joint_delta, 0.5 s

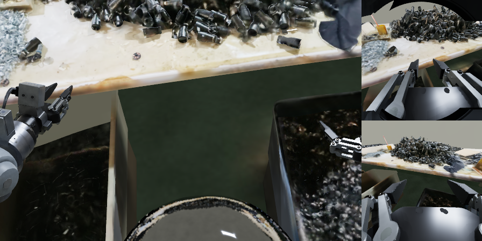R joints -98 62 72 135 37 -34 -27, 418 -319 103, 92 28 -28, 30 -95 1, 98. L joints 0 -9 46 -115 -83 9 -15, 586 276 80, 87 -31 -38, -33 -94 0, 39. Camera 0 0 854, 51 1 -86, -10 -99 -7

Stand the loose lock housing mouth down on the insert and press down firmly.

R509475508490508479492500 L502507500496502496503501
